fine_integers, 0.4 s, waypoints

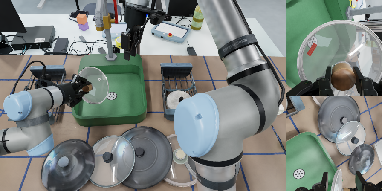R 532 18 415, -33 15 -93, -84 40 37, 46. L 512 205 256, 72 -39 -57, 48 -31 82, 36. Camera -11 -5 869, 62 -4 -79, -2 -100 3
53242,1835,41525,15528,-24529,-4618,4600,51216,20543,25618,19636,11086,6225,3641

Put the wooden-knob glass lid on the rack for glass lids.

53286,1888,41353,15424,-24534,-4646,4621,54290,35661,21587,24219,12424,3210,0
